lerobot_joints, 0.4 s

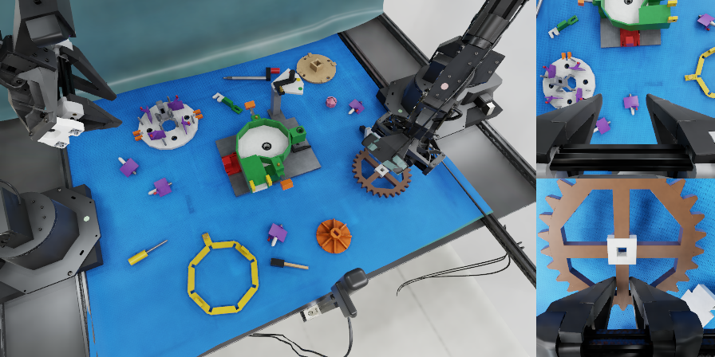R joints 32 -10 56 0 42 15, -114 -287 43, 1 -1 -100, 96 29 0, 12. L joints 7 -45 35 -2 64 12, 25 226 299, 6 -57 -82, -99 4 -10, 42. Camera -331 135 646, 42 -20 -89, -39 -92 2
{"right_j1.pos": 32.3, "right_j2.pos": -9.8, "right_j3.pos": 55.8, "right_j4.pos": 0.2, "right_j5.pos": 42.4, "right_j6.pos": 15.4, "right_grip.pos": 18, "left_j1.pos": 7.0, "left_j2.pos": -44.8, "left_j3.pos": 35.2, "left_j4.pos": -1.6, "left_j5.pos": 63.8, "left_j6.pos": 11.6, "left_grip.pos": 65}

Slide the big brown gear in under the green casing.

{"right_j1.pos": 31.0, "right_j2.pos": -11.2, "right_j3.pos": 54.6, "right_j4.pos": 0.2, "right_j5.pos": 44.4, "right_j6.pos": 16.6, "right_grip.pos": 0, "left_j1.pos": 7.0, "left_j2.pos": -44.8, "left_j3.pos": 35.2, "left_j4.pos": -1.6, "left_j5.pos": 63.8, "left_j6.pos": 11.6, "left_grip.pos": 66}
